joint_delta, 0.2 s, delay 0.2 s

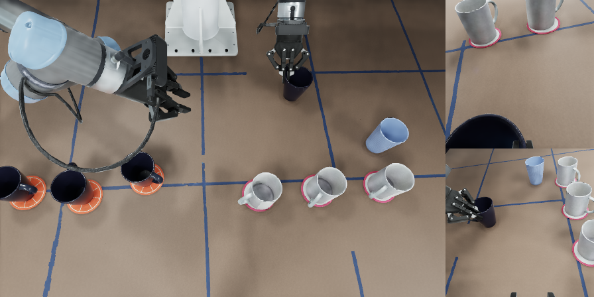R joints 47 -51 89 -44 143 -1, 484 -44 263, -11 64 -76, 99 0 -14, 35. L joints 0 -92 -121 -101 -48 -80, 295 261 87, 65 1 -76, -15 -98 -14, 10. Camera 836 -5 808, -40 7 -92, 6 100 5

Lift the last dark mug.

R500500500500500500499 L498505467518499516490
